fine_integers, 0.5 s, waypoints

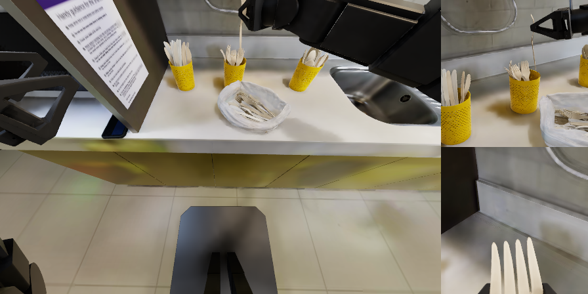R 751 -47 252, 79 58 -20, 59 -81 0, 25. L 395 266 266, 82 -57 4, -57 -82 0, 99. Base. Camera 218 26 363, 51 -1 -86, 0 -100 1
75065,-4716,25172,-20573,-6671,-16855,2456,39511,26628,26637,18369,-5730,19054,9881,0,0,0

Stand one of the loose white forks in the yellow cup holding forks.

75519,-4913,22387,-19794,-6125,-17380,1826,39521,26640,26648,18371,-5731,19054,9881,0,0,0
